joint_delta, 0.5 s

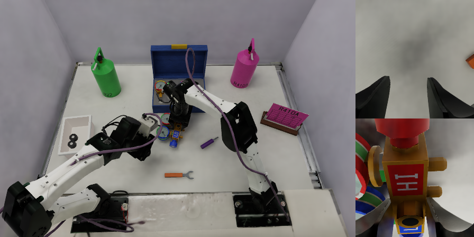R joints 40 132 115 -67 3 55, 327 4 56, 10 3 -99, -25 -97 -6, 30. L joints -39 60 43 -38 4 -2, 192 138 110, 41 -43 -80, -62 -78 10, 35. Camera -173 20 939, 52 -1 -85, -2 -100 0

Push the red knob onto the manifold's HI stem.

R504503464478494500517 L500500500500500500499
